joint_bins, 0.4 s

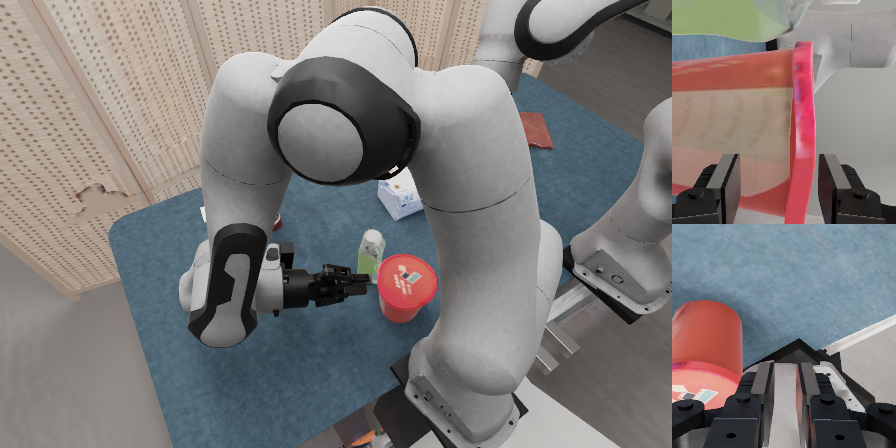R joints 63 -24 -32 -153 22 122 18, 248 21 245, -39 36 -85, -67 -74 0, 12. L joints 26 29 18 -135 -26 80 46, 204 321 119, -39 -91 -17, -7 -15 99, 34. Camera -70 548 793, 51 -32 -80, -53 -85 0

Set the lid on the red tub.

128 128 128 128 128 128 128 36 113 34 137 77 143 157 88 103
